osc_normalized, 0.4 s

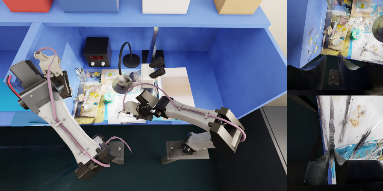R 162 16 60, 10 48 -87, 99 -7 8, 10. L 200 342 296, 69 13 -72, 18 -98 0, 30. Camera -117 33 852, 46 -3 -89, -2 -100 2

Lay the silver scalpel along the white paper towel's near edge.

[0.001, -0.001, -0.002, 0.008, 0.003, -0.002, 1.00, 0.000, 0.000, 0.000, 0.000, 0.000, 0.000, 0.31]
